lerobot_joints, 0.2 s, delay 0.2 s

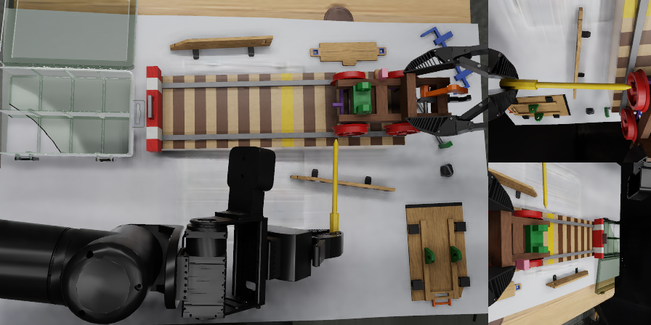R joints -52 -75 67 -88 -43 -8 70, 421 -282 148, 0 80 -61, 100 0 0, 60. L joints -57 30 -95 -127 136 -5 43, 223 -180 103, 2 -76 -65, -7 -65 75, 11. Camera 295 -1 699, 7 -10 -99, -1 -100 9
{"right_j1.pos": -52.1, "right_j2.pos": -74.8, "right_j3.pos": 67.0, "right_j4.pos": -87.8, "right_j5.pos": -42.8, "right_j6.pos": -8.1, "right_j7.pos": 70.0, "right_grip.pos": 64, "left_j1.pos": -57.0, "left_j2.pos": 30.1, "left_j3.pos": -95.1, "left_j4.pos": -126.7, "left_j5.pos": 135.7, "left_j6.pos": -5.3, "left_j7.pos": 43.1, "left_grip.pos": 12}

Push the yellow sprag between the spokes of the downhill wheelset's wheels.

{"right_j1.pos": -52.1, "right_j2.pos": -74.8, "right_j3.pos": 67.0, "right_j4.pos": -87.8, "right_j5.pos": -42.8, "right_j6.pos": -8.1, "right_j7.pos": 70.0, "right_grip.pos": 21, "left_j1.pos": -55.4, "left_j2.pos": 27.8, "left_j3.pos": -94.3, "left_j4.pos": -124.6, "left_j5.pos": 137.5, "left_j6.pos": -6.9, "left_j7.pos": 41.8, "left_grip.pos": 0}
